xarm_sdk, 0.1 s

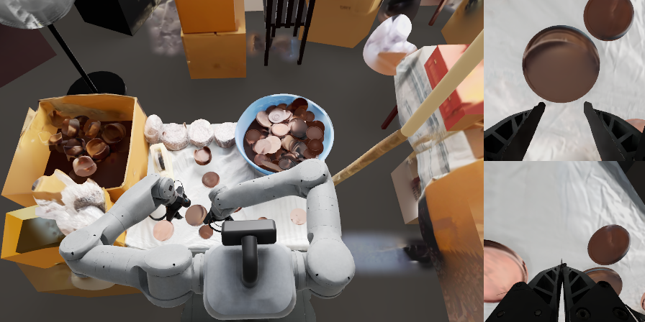R 273 122 35, 6 19 -98, -62 78 11, 0. L 310 266 26, -5 -19 -98, -97 26 0, 52. Camera -97 7 1264, 46 0 -89, -3 -100 -2
right.set_servo_cartesian([273.2, 121.6, 35.3, 173.7, 9.4, -142.5])
right.set_gripper_position(0)
left.set_servo_cartesian([310.5, 266.3, 25.7, -179.8, -11.0, -105.1])
left.set_gripper_position(538)

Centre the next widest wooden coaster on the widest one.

right.set_servo_cartesian([274.9, 128.2, 34.2, 174.0, 9.8, -138.0])
left.set_servo_cartesian([310.5, 266.1, 25.8, -179.7, -11.0, -105.1])
left.set_gripper_position(528)
